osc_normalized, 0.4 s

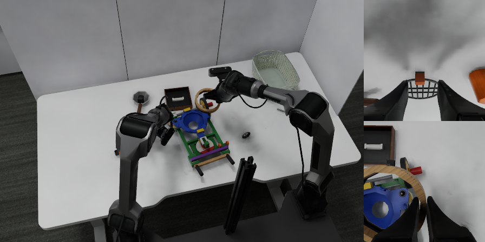R 395 -93 154, 45 0 -89, -3 -100 -1, 8. L 380 212 39, 33 37 -87, -73 69 1, 34. Camera -433 230 1231, 57 -12 -81, -21 -98 0

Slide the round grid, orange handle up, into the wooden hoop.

[0.000, 0.000, 0.000, 0.000, 0.000, 0.000, 1.00, 0.030, 0.022, -0.072, -0.004, -0.003, -0.004, 0.29]
